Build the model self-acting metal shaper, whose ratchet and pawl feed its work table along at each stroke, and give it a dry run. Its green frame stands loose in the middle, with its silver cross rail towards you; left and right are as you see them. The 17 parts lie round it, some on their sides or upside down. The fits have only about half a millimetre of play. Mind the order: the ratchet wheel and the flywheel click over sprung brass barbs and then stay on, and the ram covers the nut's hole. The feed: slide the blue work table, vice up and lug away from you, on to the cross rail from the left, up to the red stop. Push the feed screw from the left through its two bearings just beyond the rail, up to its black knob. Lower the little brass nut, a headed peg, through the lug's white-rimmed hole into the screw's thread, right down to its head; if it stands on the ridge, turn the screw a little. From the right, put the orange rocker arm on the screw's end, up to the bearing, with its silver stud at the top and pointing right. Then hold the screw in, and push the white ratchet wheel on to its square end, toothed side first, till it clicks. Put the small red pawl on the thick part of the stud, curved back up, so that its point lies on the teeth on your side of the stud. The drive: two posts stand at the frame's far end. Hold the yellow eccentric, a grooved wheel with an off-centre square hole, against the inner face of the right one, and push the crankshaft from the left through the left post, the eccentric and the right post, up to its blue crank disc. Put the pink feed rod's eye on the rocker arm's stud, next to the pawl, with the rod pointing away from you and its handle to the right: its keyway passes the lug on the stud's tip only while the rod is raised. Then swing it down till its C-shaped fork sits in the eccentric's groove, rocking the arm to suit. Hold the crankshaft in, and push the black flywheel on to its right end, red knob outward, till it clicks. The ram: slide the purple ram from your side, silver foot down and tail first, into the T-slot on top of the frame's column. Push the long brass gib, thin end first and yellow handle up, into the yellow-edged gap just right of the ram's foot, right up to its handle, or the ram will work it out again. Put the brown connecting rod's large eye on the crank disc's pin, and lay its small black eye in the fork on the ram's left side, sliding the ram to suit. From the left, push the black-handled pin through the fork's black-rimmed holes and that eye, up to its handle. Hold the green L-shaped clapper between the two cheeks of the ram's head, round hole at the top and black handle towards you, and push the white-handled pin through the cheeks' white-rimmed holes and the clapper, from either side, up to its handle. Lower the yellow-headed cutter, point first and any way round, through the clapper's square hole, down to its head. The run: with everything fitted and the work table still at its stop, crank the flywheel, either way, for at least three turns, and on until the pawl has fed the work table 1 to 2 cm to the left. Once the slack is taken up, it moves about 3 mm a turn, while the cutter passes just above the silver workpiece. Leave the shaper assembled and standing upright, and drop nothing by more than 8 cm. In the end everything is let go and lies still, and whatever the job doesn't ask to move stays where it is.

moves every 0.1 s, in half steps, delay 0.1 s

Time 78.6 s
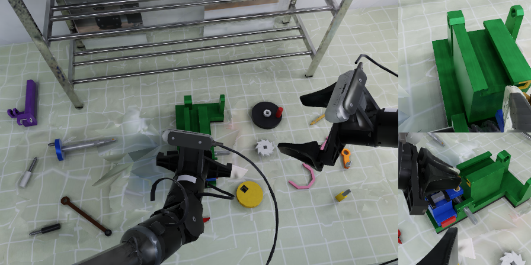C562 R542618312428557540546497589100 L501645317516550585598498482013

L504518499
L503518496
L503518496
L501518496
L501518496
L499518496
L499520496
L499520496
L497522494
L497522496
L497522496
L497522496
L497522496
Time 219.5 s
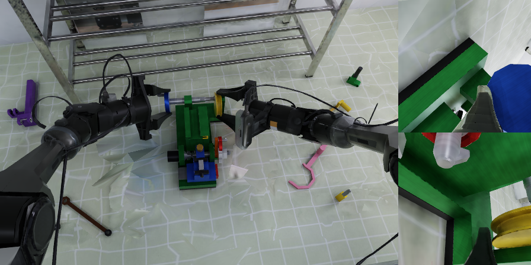C562 R512654348418531548496413549059 L483653347561553559493430571052

hold
L502500502
L504498503
L506498503
L506500503
L508498501
L510498503
L512498502
L512498502
L514498502
L500500500500500500490
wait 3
R498500498500500500509 L496498499502500500509
R494498497 L492494501502502502500
R496500497 L492494501
L490494501
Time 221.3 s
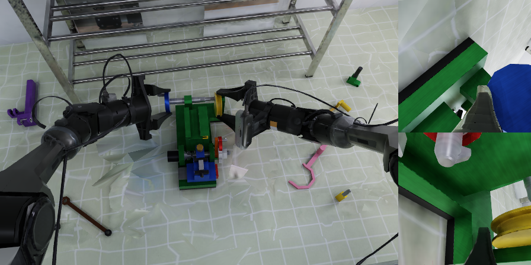C562 R512655348418532548495413549059 L483653347561553559493430571052

R496496497 L490496501
R498496498 L490496501
R498496498 L490496501
R498498498 L492496501
R498498498 L496496501
R498496498 L500496500
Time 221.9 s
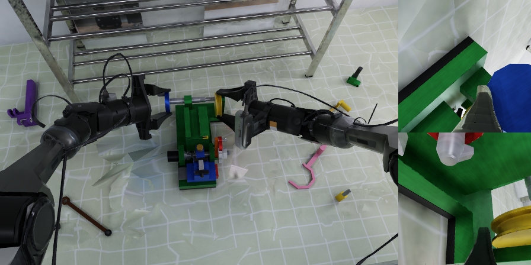C562 R512655348419532549495413549059 L483653347561553558494430571052

R498498498
R498496498 L500498502
R498496498 L502496502
R498498498 L502498502
R498498498 L504498503
L506498503
L506498503
L508498501
L508498501
L510498501
L512496504
L514496504
L514498504
L514498502
L514498502
L514498502
L514496502
L512496502
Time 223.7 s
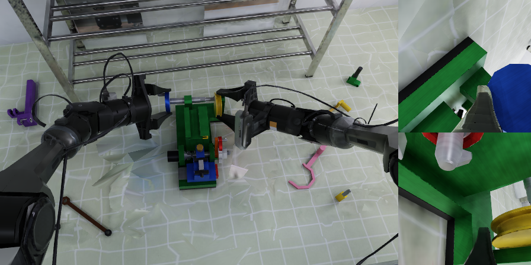C562 R512654348419531549496413549059 L483653347561554558494430571052

L512496502
L512496502
L512496502
L512498500
L512498498500502498500
L512498498
L512498498
L514498498
L514498498
L516498498
L516498498
L518498500
L518498500
L510500501
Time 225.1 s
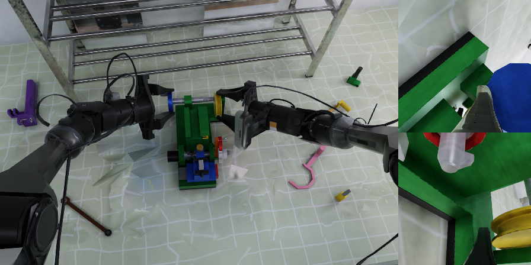C562 R512655347419532549496413549059 L485652347561554558495430571052

L504498501
L508500501
L508500503
L510500501
L512498502
L512498502
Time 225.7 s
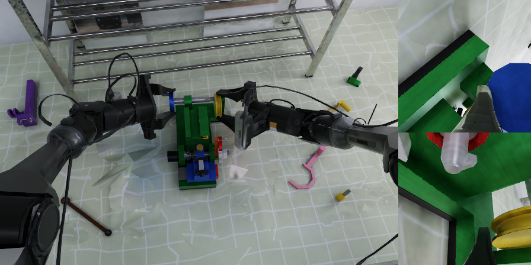C562 R512655347419532549496413549059 L486652347561554558495429571052

L512500502
L512498502
L512498502
L512498502
L512498502
L512498502
L512498502
R501498504 L506500501
R503496506 L500500500501502496500
R505498507502502500500 L496500499
R503498504 L496500499
R502498502
R500498500 L498500500
R500500500 L502500498
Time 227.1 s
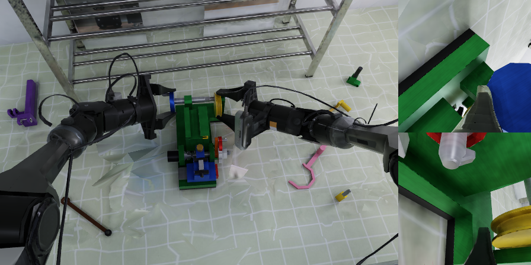C562 R512654347419532549495413548059 L486653347562553558494430571052

R502500502 L504498499
R503502504 L504500499
R503500504 L506500497
R505498507 L508500497
R503498504 L508500497
R502498502 L510500499
R500498500 L512500500
R500500500 L514500500
L516500500
R503502504 L518500500
R503500504 L518498500
R505498507 L520500501
R503498504 L522500499
R502498502 L524500499
R500498500 L524500499
R500500498 L526500499
R502500502 L526500499
R503502504 L528500500
R502500502 L530500500
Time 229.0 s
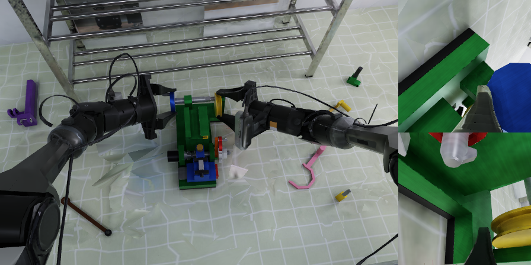C562 R512654348419531549495412548059 L486653347562553558494429571052

L532500500
L532498500
L534498498
L536498499
L536498499
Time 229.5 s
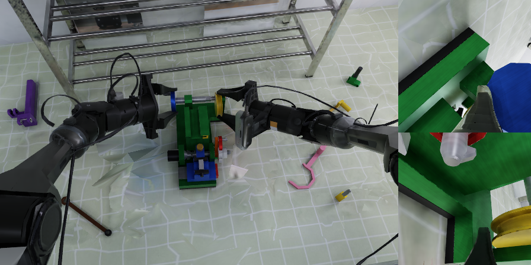C562 R513654348419531549495412548059 L487653348561553559494429570052

L538498499
L539498497
L539498497
L539498495
L521500497
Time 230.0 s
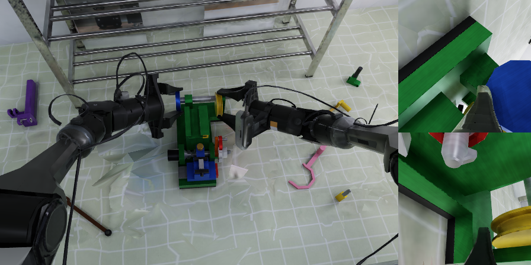C562 R513654348419531549495412548059 L490652348562553558494429570052

L515500496
L517500496
L517500496
L515500496
L515500496
L515500496
L515500496
R500500500500500500514 L513500496
R500504498500500500510 L511500495
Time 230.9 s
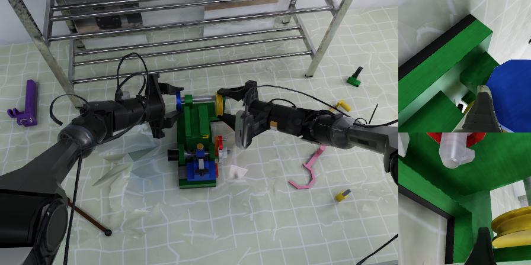C562 R513654348419531550496413548062 L491652348562553558494429570052

R502504498 L504500497
R502504498 L499500496
R503504496 L501500496
R503506496
R503506496 L503500496
R503506496 L504500497
R503506496 L504500497
